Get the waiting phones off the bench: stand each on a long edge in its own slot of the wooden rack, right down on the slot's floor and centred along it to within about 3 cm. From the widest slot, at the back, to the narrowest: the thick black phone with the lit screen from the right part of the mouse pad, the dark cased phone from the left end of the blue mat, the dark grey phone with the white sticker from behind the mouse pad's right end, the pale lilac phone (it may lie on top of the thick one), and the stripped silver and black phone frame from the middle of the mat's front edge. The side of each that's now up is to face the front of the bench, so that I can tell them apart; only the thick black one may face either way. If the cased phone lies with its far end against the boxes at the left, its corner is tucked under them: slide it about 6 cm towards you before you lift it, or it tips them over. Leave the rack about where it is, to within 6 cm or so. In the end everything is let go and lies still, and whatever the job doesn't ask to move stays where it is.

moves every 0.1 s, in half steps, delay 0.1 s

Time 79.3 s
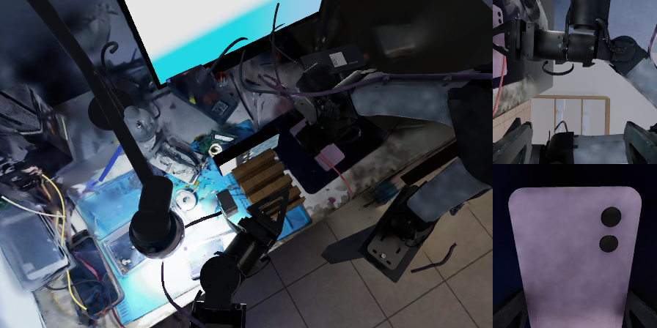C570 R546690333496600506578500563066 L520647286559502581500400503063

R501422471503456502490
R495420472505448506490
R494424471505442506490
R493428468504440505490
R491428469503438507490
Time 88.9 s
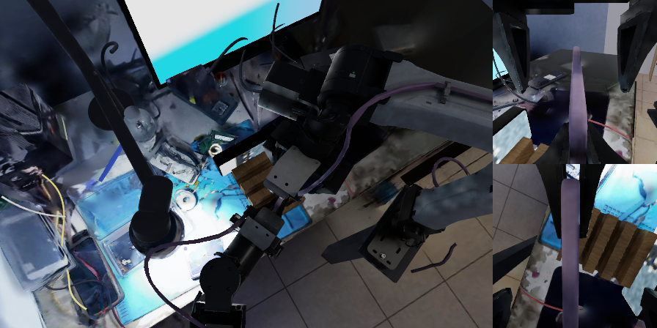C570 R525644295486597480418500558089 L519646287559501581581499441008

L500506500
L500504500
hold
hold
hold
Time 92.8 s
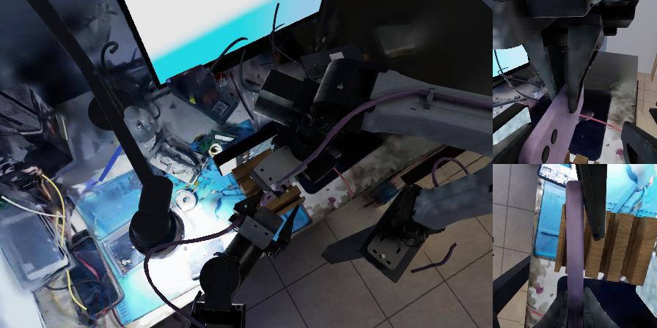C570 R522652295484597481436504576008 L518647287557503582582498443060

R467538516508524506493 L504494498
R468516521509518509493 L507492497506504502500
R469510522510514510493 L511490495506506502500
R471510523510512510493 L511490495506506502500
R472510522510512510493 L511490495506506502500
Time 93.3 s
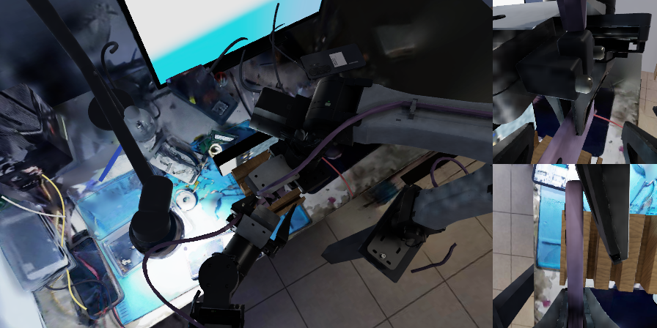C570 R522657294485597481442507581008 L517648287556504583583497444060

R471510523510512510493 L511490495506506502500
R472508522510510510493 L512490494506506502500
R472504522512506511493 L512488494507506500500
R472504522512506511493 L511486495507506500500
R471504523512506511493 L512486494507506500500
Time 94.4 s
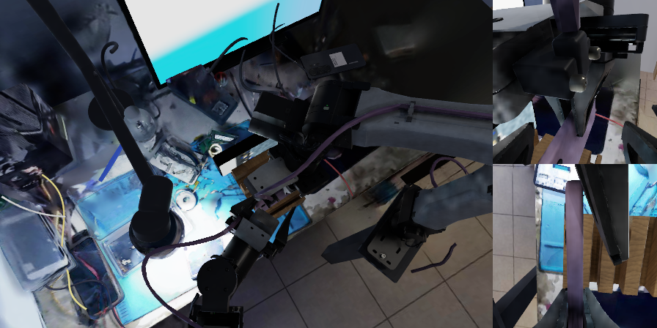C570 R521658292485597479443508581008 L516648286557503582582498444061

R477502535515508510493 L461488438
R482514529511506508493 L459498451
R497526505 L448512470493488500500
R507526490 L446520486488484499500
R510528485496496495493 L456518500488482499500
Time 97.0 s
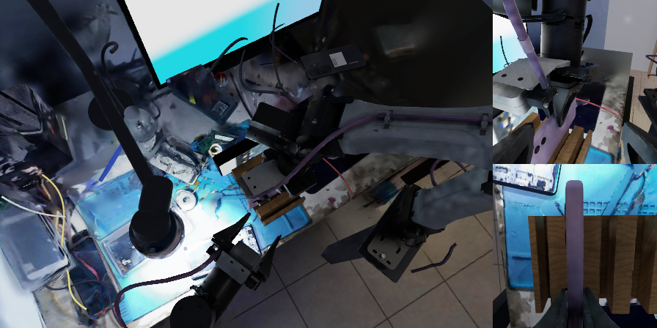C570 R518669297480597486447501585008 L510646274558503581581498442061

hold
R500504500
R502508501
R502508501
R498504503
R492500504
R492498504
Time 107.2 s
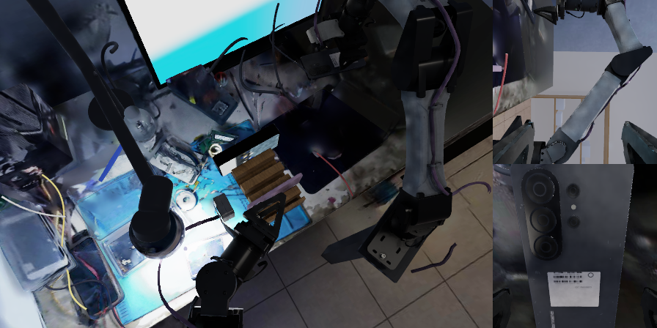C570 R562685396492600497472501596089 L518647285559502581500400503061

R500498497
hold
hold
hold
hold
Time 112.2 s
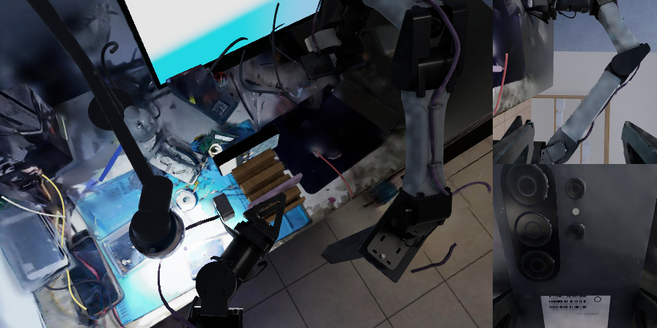C570 R563692395492600498471500596078 L518647285559502581500400503061

R474412413500482500490
R466402409504478501490
R466402424510478503490
R470408429512480504490
R474418430511480505490
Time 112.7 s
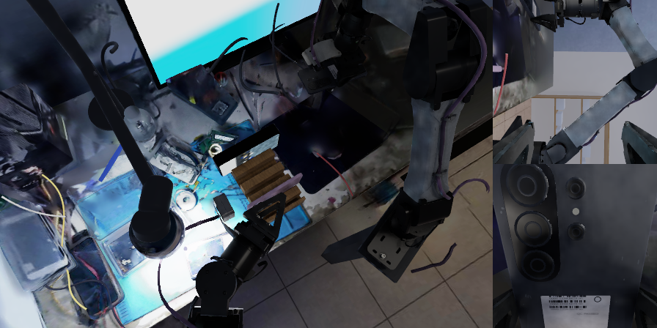C570 R559683379494600492463505593078 L518647285559502581500400503061

R474424430509480504490
R472424429509480504490
R471424427509480504490
R473426421509480504490
R475426418508480503490
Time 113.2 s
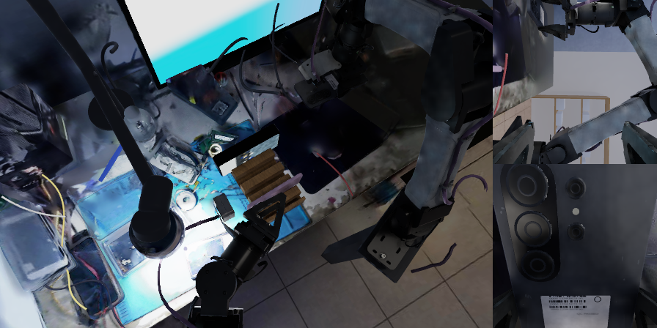C570 R554674364494600493452503588078 L518647285559502581500400503061

R477428415505480503490
R480430414503480502490
R481434410503480502490
R482434408502480501490
R483436407502482501490
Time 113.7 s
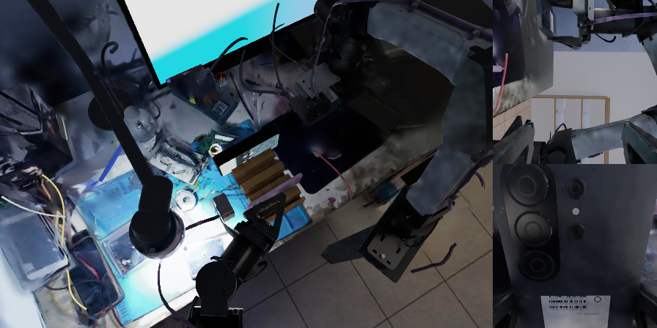C570 R548665350494600495442501581078 L518647285559502581500400503061

R485436408502484501490
R487438405502486501490
R489440406500486500490
R489442406500486500490
R490444404500488500490
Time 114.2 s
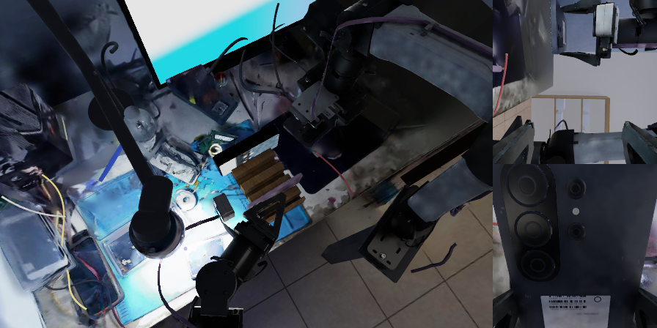C570 R543656334495600495431500572078 L518647285559502581500400503061

R492448405500488500490
R489452406500488500490
R486460406498488499490
R484464412500490500490
R477472415499492502490
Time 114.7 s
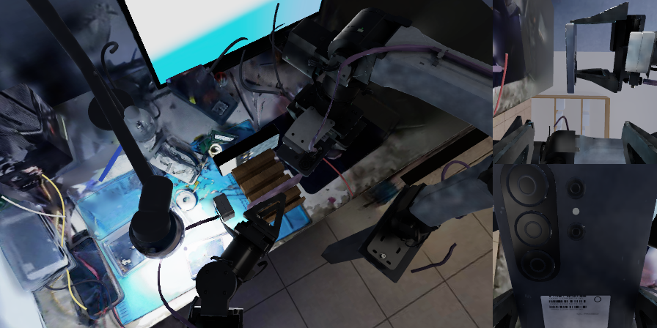C570 R537650317496600493422501563078 L518647285559502581500400503061

R474474423500494503490
R474478430502496504490
R483478448
R486480461503504507490
R486480468503506507490
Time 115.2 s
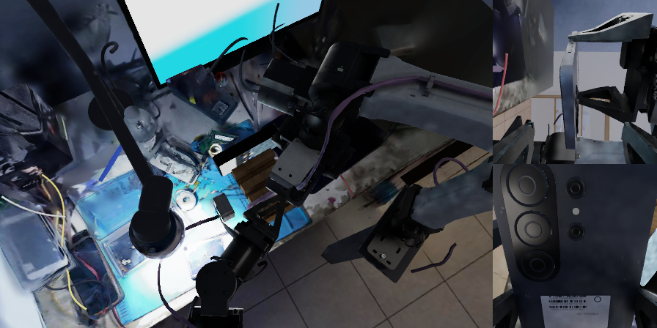C570 R531649304499600492418503557078 L518647285559502581500400503061

R485482470503504507490
R484482474503502507490
R485482480503504507490
R483484483503502507490
R483484483501502508490
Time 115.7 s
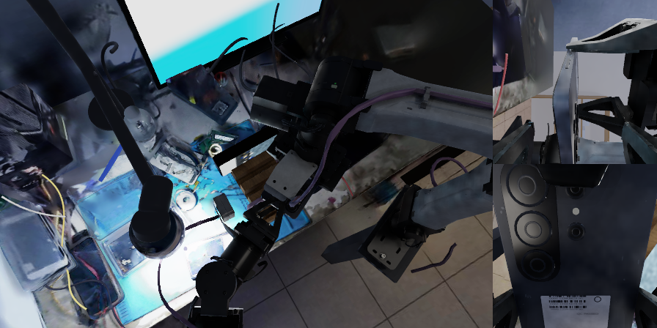C570 R529649298500600492418504557078 L518647285559502581500400503061

R482482484503502510490
R481480486503502510490
R484480488503502510490
R486480495503502510490
R490480497503502510490
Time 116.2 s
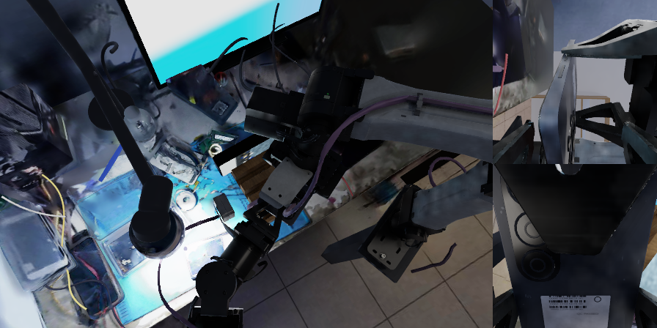C570 R527650296500600492418505557078 L518647285559502581500400503061

R491478499503500510490
R491480499503500510490
R491478499503500510490
R492480497503500510490
R494484498501500508490
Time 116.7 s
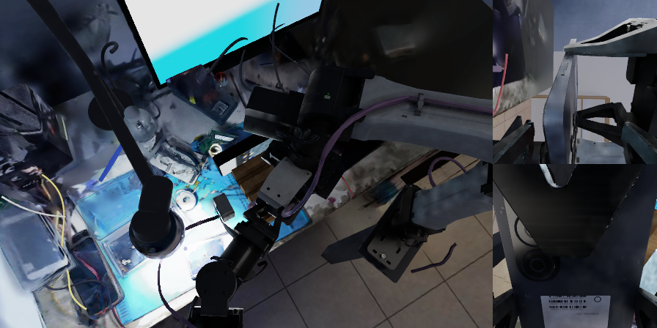C570 R526649296499600493418503558078 L518647285559502581500400503061

R498488499501500506490
R500492500
R500494500
hold
hold
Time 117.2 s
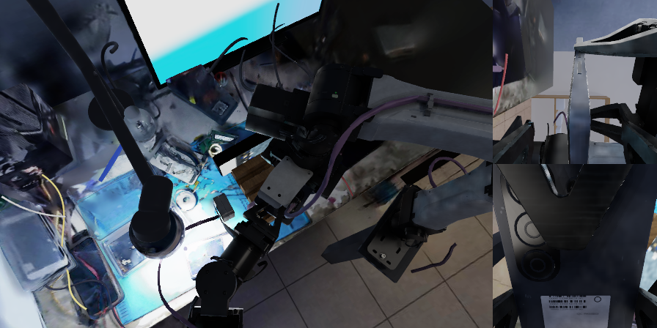C570 R526647296496600494418500558078 L518647285559502581500400503061

hold
L500500500500500500460
L500500500500500500460
L500500500500500500460
L500500500500500500479
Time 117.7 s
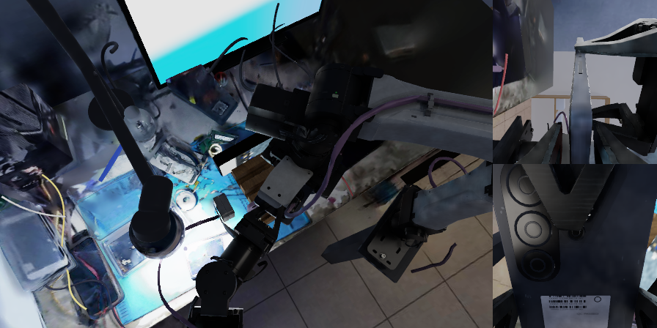C570 R526647296496600494418500558078 L518646285559502581500400502015

L500502500500500500493
L500504500497500498493
L500506500496500499493
L500504500
L500504500
L500506500
L500504500
L500504500
L500504500
L500504500
L500504500
L500504500
L500504500
L501504498
L498504499
L498504499
L498504499
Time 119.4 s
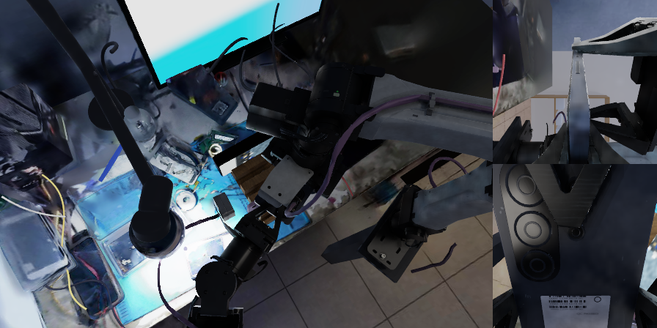C570 R526647296496600494419500558078 L518646285559501581500400501008

L501506498
L501506498
L498504499
L498506499
L498506499
L501506498
L500504500
L500504500
L498504499
L500504500
L500504500
R500502500500500500514 L500504500
R500502500500500500513 L498504499
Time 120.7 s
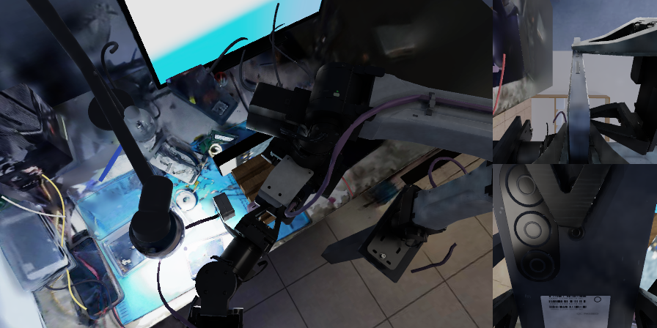C570 R526647296496600493419501558078 L518646285559502580500400502008

R500502500500500500512 L498504499
L502476501514500500493
L503450507527500500493
L503444507529500501493
R502494501496500502500 L500444507529500501493
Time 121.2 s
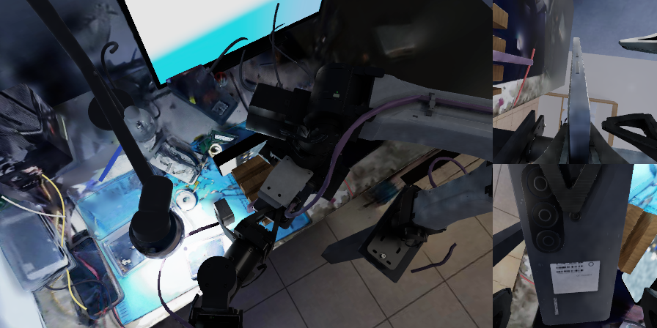C570 R526647296496600493418500558089 L518654284558512581500401515008

R502486501492500504500 L501448506527502500493
R500470500485500511500 L501452506524502500493
R500456497480500515500 L502460504522502501493
R499454494480500515500 L503468502516502502493
R501456491482498514500 L503476502538502537493
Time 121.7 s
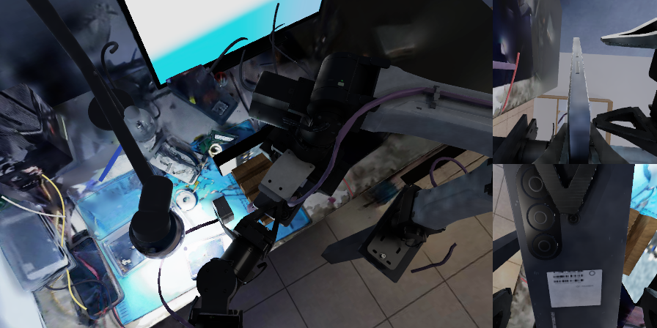C570 R525645296492599488419500559089 L518649284558505581500400507008

R504462488482496512500 L502486501560502575493
R504470491487498508500 L502494501576502604493
R503476492491498506500 L500500500584500619493
R503482492492498504500 L500500500591500627493
R502484494495498504500 L500502500593500631493
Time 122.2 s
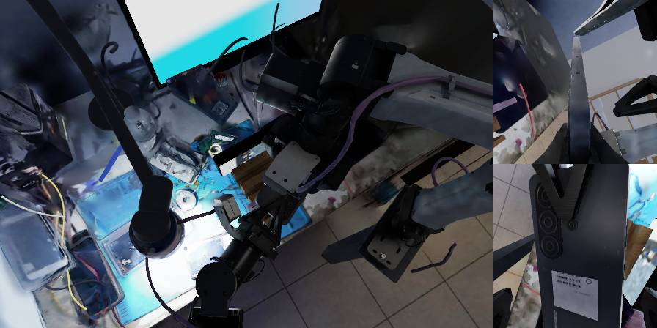C570 R525641296487597481419501558089 L518647285558502581544415471008

R501492496 L500502500578500610493
R501498498 L500504500560500588493
R501506498 L501504498547500568493
R501512498 L500506500540500558493
R501518498 L500506500536500553493
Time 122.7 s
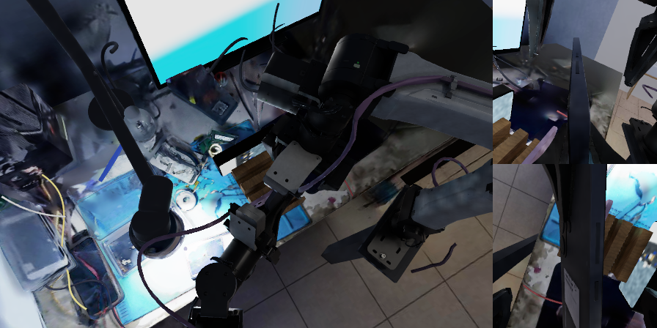C570 R525641295487597480418500558089 L517646285558501582578472445008

R500518500 L500506500527500544493
R500512500 L503506500518500530493
R497506500 L501506498509500519493
L500506500503500510493
L500506500
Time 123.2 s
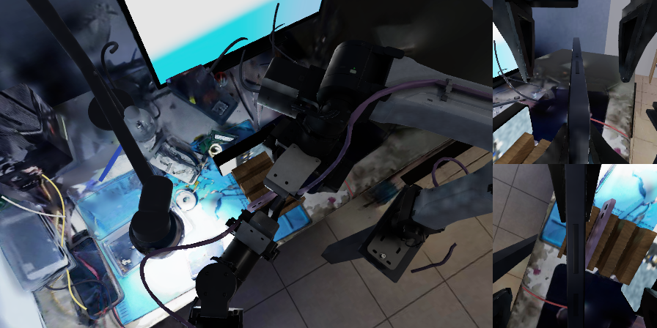C570 R525643295487597480418501558089 L517646285558501582582498442008

L500506500
L500506500
L500506500
L500506500
L500506500
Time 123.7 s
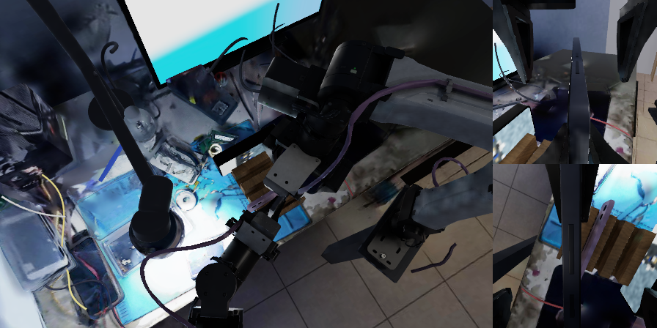C570 R525643295486597480418500558089 L517646285558501582582500442008

L500506500
hold
hold
hold
hold
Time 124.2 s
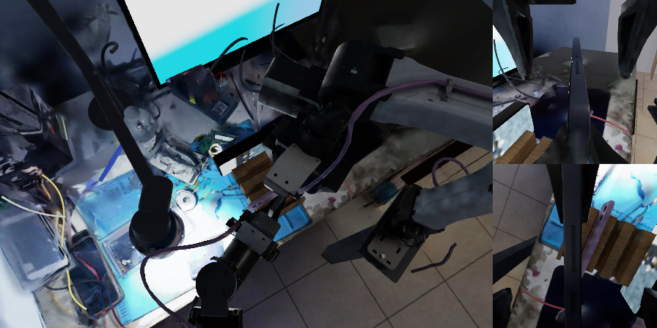C570 R525643295486597479418500558089 L517647285558502582582499442008

hold
hold
R502500501500500500460
R503500500500500500460
R501500498500500500460
R500500500500500500460
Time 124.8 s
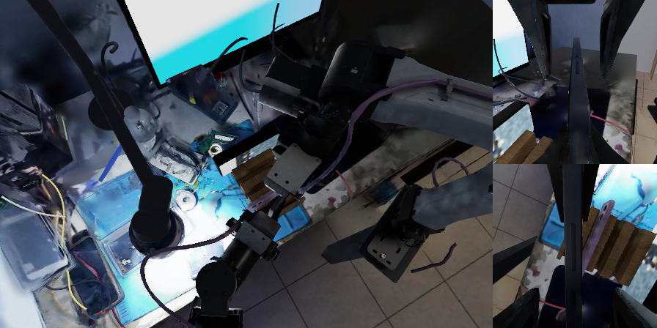C570 R525643295486597479418500558045 L517647285558503582582499442008

R500500500500500500460
R500500500500500500480
R498500499500500500493
R498500499500500500493
R500500500500500500493
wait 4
L501498498500500500540
L501498498500500500540
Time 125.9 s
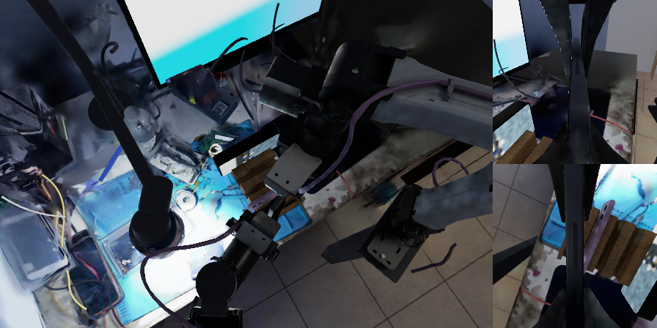C570 R526643295486597479418500558008 L517646285558502582582499442015

L501502498498500499540
L500514497493500500540
L501518496491500499536
L500518497493500500516
L500518497493500500500
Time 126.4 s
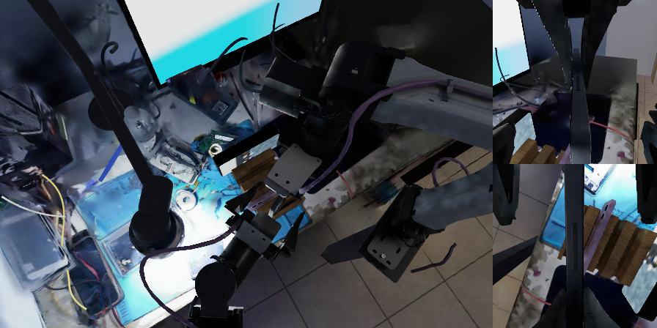C570 R526643295486597479418501558008 L517644286558499581581501442088

L500516497493500500500
L500516497493500500500
L500514497
L486510478
L474506461
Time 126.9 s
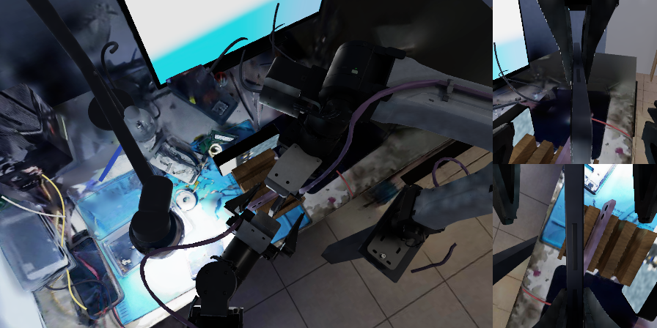C570 R526643295486597479418501558008 L517646285558502581581499442089

L463498439499502504500
L449484434503502507500
L458476448504502508500
L482488463497508518500
L501506474487512528500
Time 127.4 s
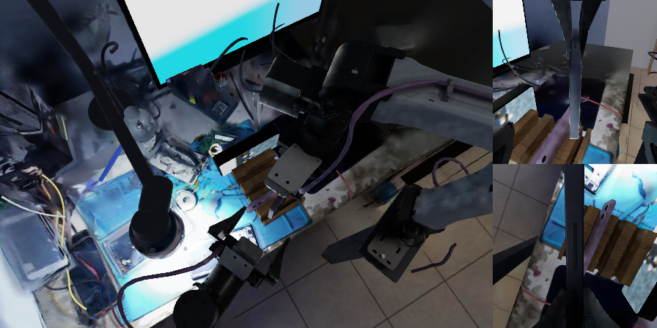C570 R526643295486597479418501558008 L511647274558506581581497442089

L509522477478516538500
L508528481472516542500
R492500504500506500493 L505534486470516545500
R487502508500510500493 L503544482467518545500
R478506514500518500493 L496554478465518546500
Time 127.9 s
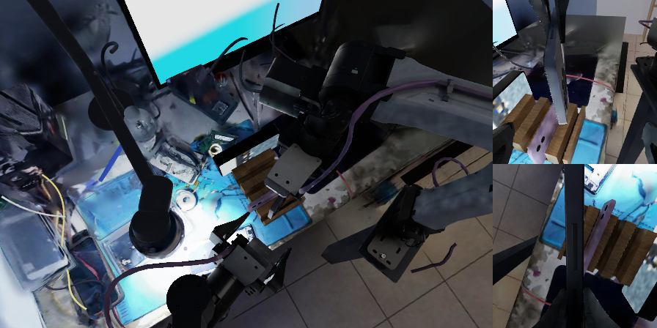C570 R526643295486597479419500558008 L512647271561528574576506435089

R470510521500524500493 L492556477463518548500
R461514526500532500493 L486554475465518549500
R457514533500538500493 L481554474465518549500
R453514535502540501493 L475564473463520548500
R452514537503542502493 L469576471461520548500
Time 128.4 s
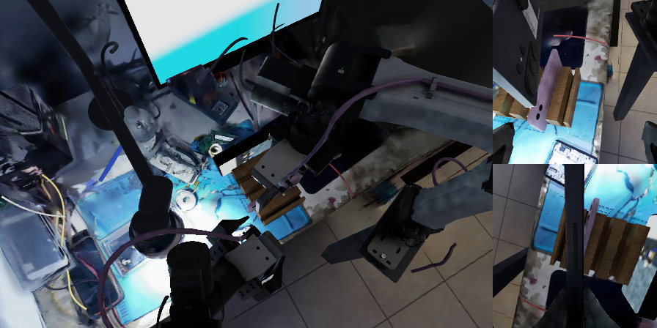C570 R521646298484597480427502569008 L510652269557556561567512427089

R458526534504538501493 L465580470458520548500
R462538532504534501493 L462574468461520548500
R472556529503528500493 L462566470462520549500
R478574524504524498493 L463564469463520548500
R486590519502518497493 L466560468462520546500
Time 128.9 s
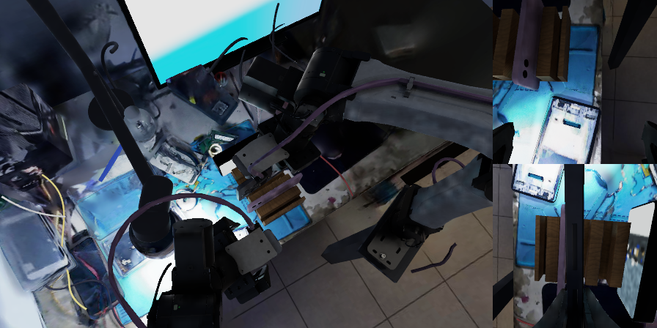C570 R515651301479596484441501581008 L504663266543581541556512418089

R487590518504512498493 L468556469463520545500
R486568517504508501493 L474544474470516535500
R486540517505506503493 L475542473470516535500
R486518517505506503493 L474542471468516538500
R492512514504506501493 L475544473465518542500
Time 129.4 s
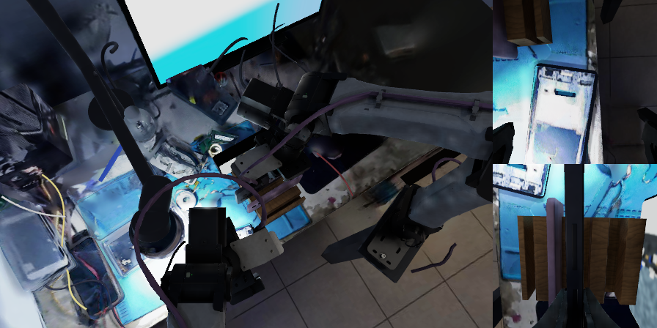C570 R514663302480597484444502583008 L500670263526594523546509412089

R497512510504506498493 L475546473461520544500
R500512510502506497493 L478534472469514532500
R501512508502504497493 L478532472473512527500
R503512507 L480528473475510524500
R502510504 L482528480479510522500
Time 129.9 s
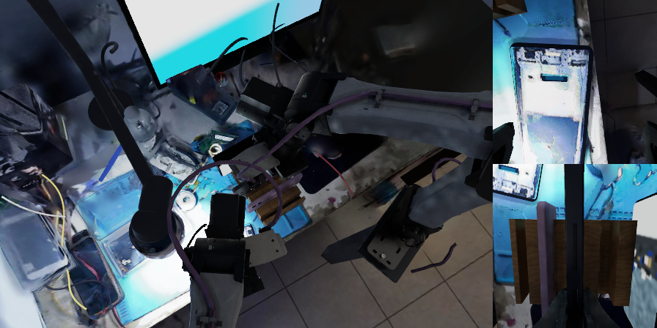C570 R513664303479597485445501584008 L497676262508599508538504408089

R503506502 L489524485484508516500
L490524483485506511500
L492524484487506508500
L495528487488506506500
L497530488489506505500
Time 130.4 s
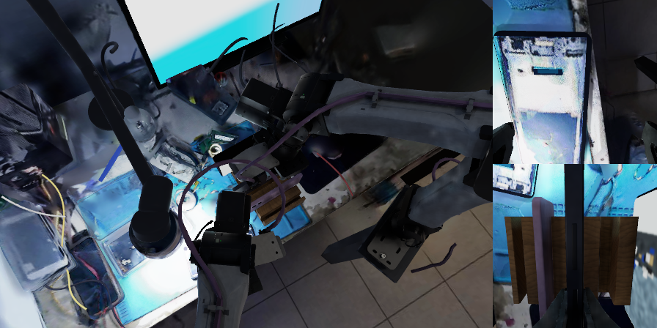C570 R513665304480597486446501584008 L496679261501600503536503407089

L497526488490506503500
L497524488490504503500
L496522485489504505500
L497522483488504503500
L497522483488504503500
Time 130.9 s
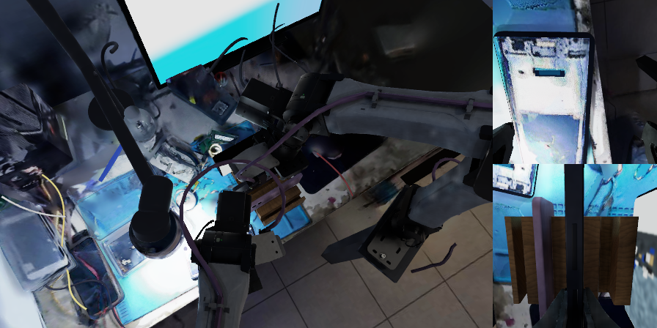C570 R513665304480597486446501584008 L496679261501600504536503407089

L497522483488504503500
L499518484490504503500
L498508489493504503500
L499500492
L499500494
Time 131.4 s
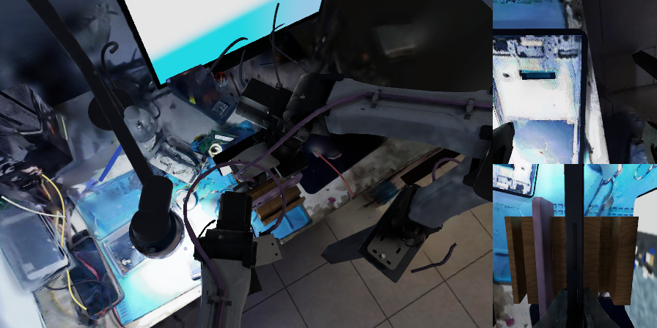C570 R513665304480597486446501584008 L496682260499600500534500406089

hold
hold
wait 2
R500506500
R502512501500502500493
R502514501
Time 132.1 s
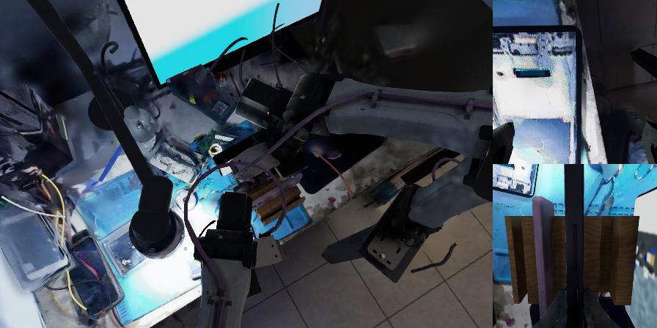C570 R514665304480597486446501584008 L496682259499600499534499406089

R498510503
R495502504
R492500504
R493500503
R494500501
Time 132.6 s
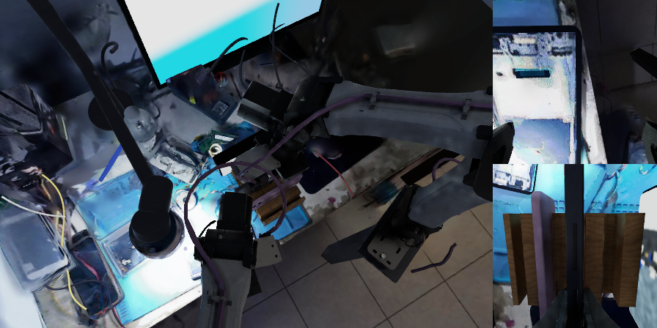C570 R514667304480597486447501584008 L496682259499600499534499406089

R496500502
hold
hold
R497506500
R500512500
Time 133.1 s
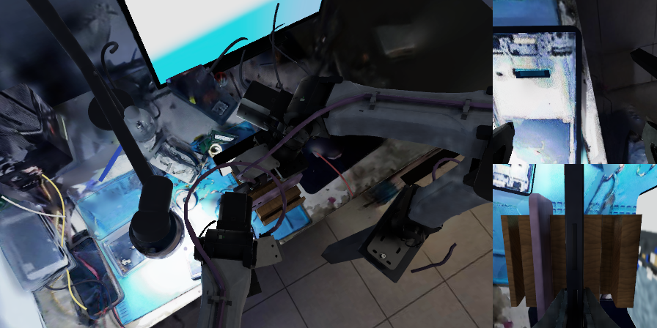C570 R514667304480597486447501585008 L496682259499600499534499406089

R500516500
R500520500
R497516500
R497516500
R497518500
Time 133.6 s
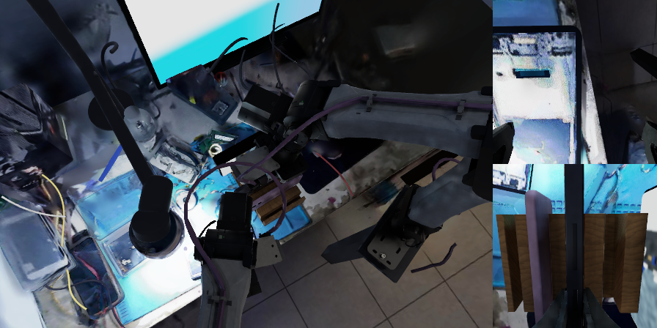C570 R514669304480597486447501585008 L496682259499600499534499406089

R497516500
R497518500
R497518500
R497514500
R497516500
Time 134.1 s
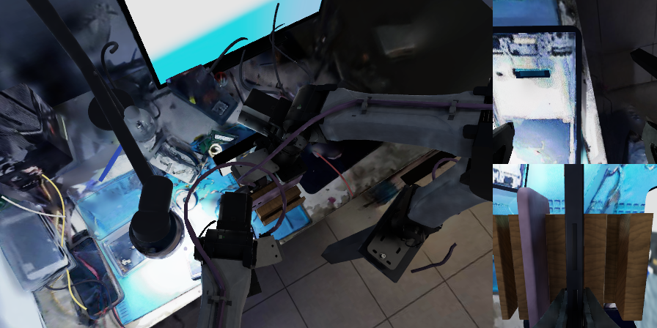C570 R514672304480597486447501585008 L496682259499600499534499406089

R497516500
R499516502
R500516500
R499516502
R497516500
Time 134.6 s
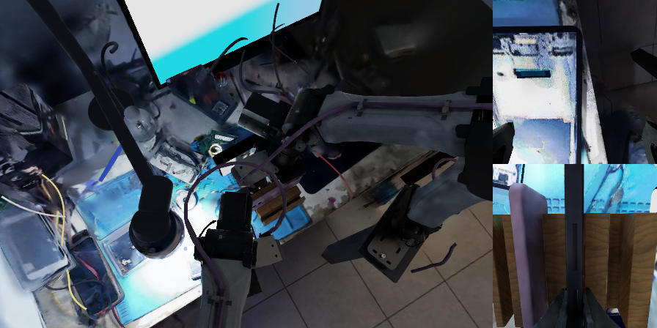C570 R514675304480597486447501585008 L496682259499600499534499406089

R497516500
R499516502
R499516502
R500500500
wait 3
R500500500500500500515
R500500500500500500515
R500500500500500500512
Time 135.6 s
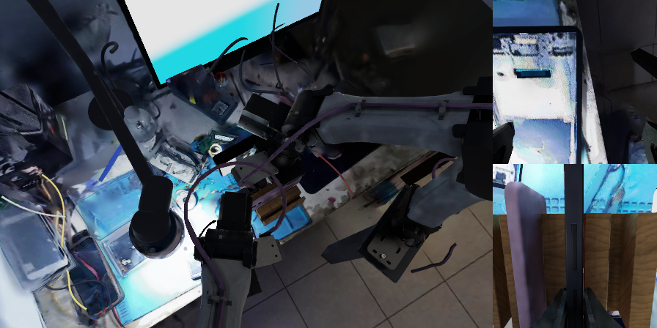C570 R514676304479597486447501585016 L496682259499600499534499406089

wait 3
R503482500
R503466500
R506436495499504502500
R510410493501506506500
R514404490501508506500
